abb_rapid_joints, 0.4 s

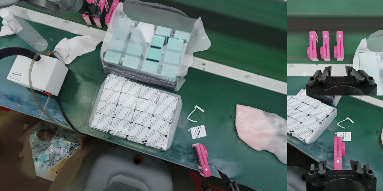R joints -132 52 54 141 18 -41 -22, 225 -244 96, 49 30 -82, 52 -85 1, 59. L joints -43 -44 108 -82 -142 31 -29, 637 308 162, 41 0 -91, 2 -100 0, 36. Camera 276 2 755, 21 7 -98, 31 -95 -1
T_ROB_R: MoveAbsJ [-131.8,52.2,53.6,141.1,18.1,-40.8,-22.4], vmax, fine, tool0;
T_ROB_R: g_MoveTo 59.4;
T_ROB_L: MoveAbsJ [-42.7,-44.5,108.0,-82.2,-142.2,30.6,-29.1], vmax, fine, tool0;
T_ROB_L: g_MoveTo 36.0;

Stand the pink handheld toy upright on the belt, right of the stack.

T_ROB_R: MoveAbsJ [-128.8,51.7,50.0,139.2,17.9,-41.4,-20.8], vmax, fine, tool0;
T_ROB_R: g_MoveTo 57.3;
T_ROB_L: MoveAbsJ [-42.8,-44.5,108.1,-82.3,-142.2,30.5,-29.0], vmax, fine, tool0;
T_ROB_L: g_MoveTo 36.8;
